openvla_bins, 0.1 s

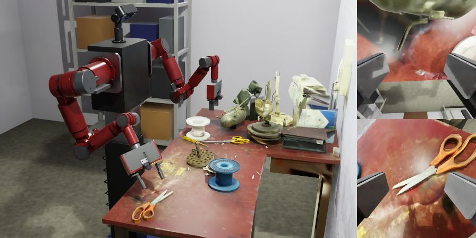R -104 249 1585, 45 89 -11, -85 38 -37, 78. L 210 -78 2346, 1 94 34, -38 32 -87, 78. Camera 860, 0 -94 -34

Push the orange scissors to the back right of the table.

129 129 123 136 151 145 254 128 128 128 128 128 128 254
